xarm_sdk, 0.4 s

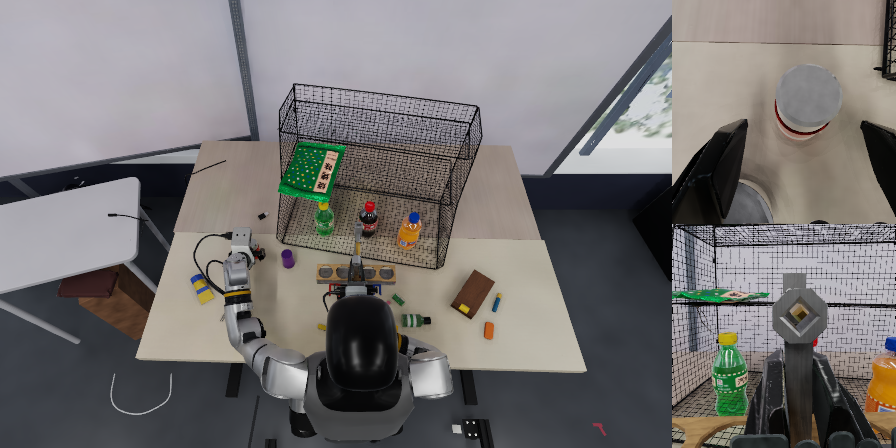R 297 -8 180, 97 -3 26, -3 -100 3, 12. L 398 300 56, 70 -2 -72, -2 -100 1, 67. Camera -150 38 1027, 55 1 -83, 0 -100 -1
right.set_servo_cartesian([297.5, -8.0, 180.4, 6.1, -75.1, 172.1])
right.set_gripper_position(124)
left.set_servo_cartesian([397.8, 299.8, 55.9, 179.4, -44.3, -0.5])
left.set_gripper_position(691)

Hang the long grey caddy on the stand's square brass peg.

right.set_servo_cartesian([296.8, -11.8, 179.2, 3.9, -75.3, 173.4])
right.set_gripper_position(0)
left.set_servo_cartesian([398.0, 299.6, 56.1, 179.3, -44.3, -0.5])
left.set_gripper_position(685)
